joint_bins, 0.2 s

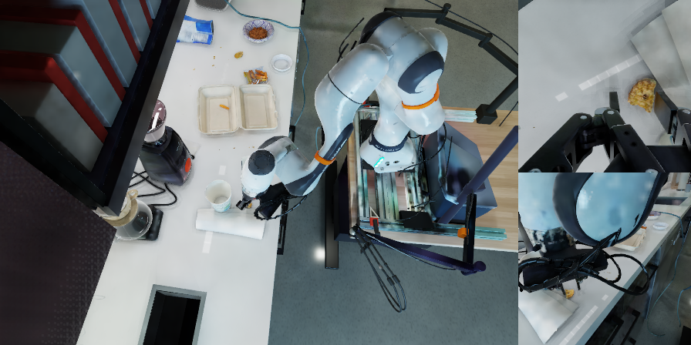R joints 36 16 -3 -126 -14 145 75, 494 295 25, 14 -9 -99, 53 85 0, 40. Camera 407 732 1114, 5 -45 -89, -100 -9 -1

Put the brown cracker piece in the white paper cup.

128 129 128 128 128 129 128 117
